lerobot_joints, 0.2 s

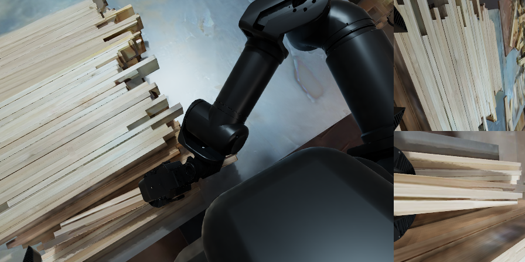R joints 88 -165 -61 -127 -94 17 -32, 216 168 94, 10 69 -72, 99 -14 0, 46. L joints 49 28 84 -149 49 61 -53, 263 425 271, 74 -35 -57, -41 -91 2, 94. Camera 161 44 787, 19 -12 -97, -54 -84 0
{"right_j1.pos": 87.8, "right_j2.pos": -164.7, "right_j3.pos": -60.7, "right_j4.pos": -126.9, "right_j5.pos": -93.7, "right_j6.pos": 17.3, "right_j7.pos": -31.9, "right_grip.pos": 49, "left_j1.pos": 49.1, "left_j2.pos": 27.8, "left_j3.pos": 83.9, "left_j4.pos": -148.6, "left_j5.pos": 49.0, "left_j6.pos": 60.8, "left_j7.pos": -53.4, "left_grip.pos": 100}

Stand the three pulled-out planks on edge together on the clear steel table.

{"right_j1.pos": 85.0, "right_j2.pos": -162.1, "right_j3.pos": -61.7, "right_j4.pos": -130.4, "right_j5.pos": -95.9, "right_j6.pos": 18.3, "right_j7.pos": -32.0, "right_grip.pos": 35, "left_j1.pos": 49.1, "left_j2.pos": 27.8, "left_j3.pos": 83.9, "left_j4.pos": -148.6, "left_j5.pos": 49.0, "left_j6.pos": 60.8, "left_j7.pos": -53.4, "left_grip.pos": 100}
